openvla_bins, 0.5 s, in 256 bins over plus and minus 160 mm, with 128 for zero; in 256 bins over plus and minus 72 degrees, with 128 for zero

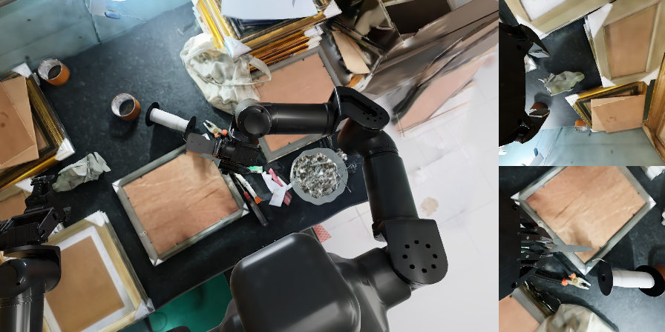R -75 -17 906, -22 8 97, 26 -96 14, 25. L -556 73 829, -19 -42 89, -15 -88 -45, 104. Camera 967, 0 -14 -99

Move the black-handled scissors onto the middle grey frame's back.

63 179 123 129 120 71 0 128 128 128 128 128 128 248
